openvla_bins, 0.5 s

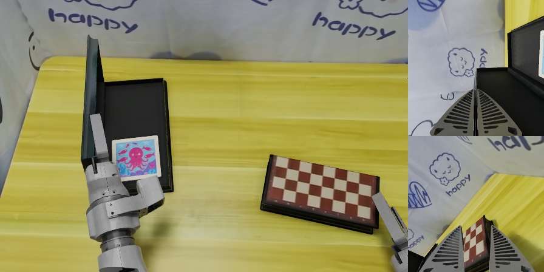R 370 145 827, -11 -67 73, 64 52 57, 60. L -216 -29 813, -27 -85 46, -15 51 85, 3. Camera 861, 0 -51 -86

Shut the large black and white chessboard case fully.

128 128 128 128 128 128 127 144 129 132 126 104 141 0
